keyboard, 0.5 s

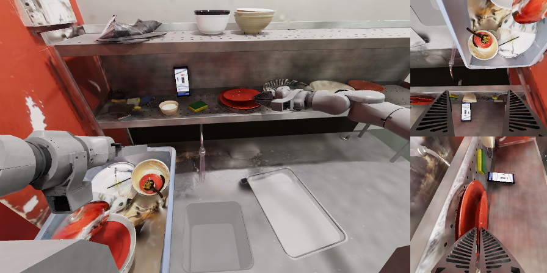R 244 361 744, -58 32 75, -20 -95 25, 3. L -236 323 346, 3 62 78, -100 3 1, 119. Base. Head 0 39. Camera 852, 0 63 78, 100 0 0

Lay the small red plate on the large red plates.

R> f1 z14
